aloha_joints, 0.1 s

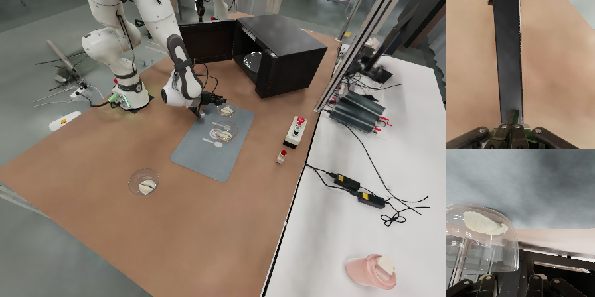R joints -13 21 18 -149 122 124 -4, 460 -309 68, 47 79 -39, -88 44 -17, 32. L joints -35 -9 -42 -123 -5 116 60, 112 23 300, 1 0 -100, -72 69 0, 0. Camera 830 -1097 772, -23 55 -80, 88 47 6
[-0.619, -0.152, -0.737, -2.152, -0.086, 2.018, 1.051, 0.00, -0.228, 0.362, 0.307, -2.608, 2.125, 2.160, -0.063, 0.37]

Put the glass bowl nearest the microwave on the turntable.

[-0.619, -0.146, -0.738, -2.164, -0.088, 2.025, 1.052, 0.00, -0.223, 0.369, 0.307, -2.601, 2.134, 2.164, -0.068, 0.37]
